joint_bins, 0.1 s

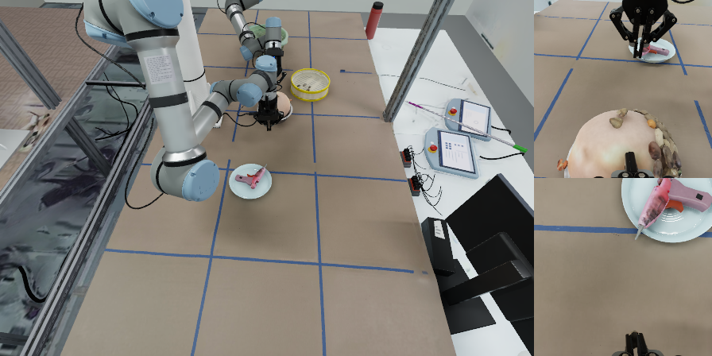R joints 34 -73 118 -94 112 154, 378 -250 131, 3 3 -100, -100 -4 -4, 9. L joints -28 -122 -90 -149 -114 -3, 388 -4 147, 5 -71 -71, -100 -7 0, 0. Camera 422 -1139 995, -3 58 -82, 100 6 0

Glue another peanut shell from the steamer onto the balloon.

127 138 128 119 127 116 0 128 128 128 128 128 128 0
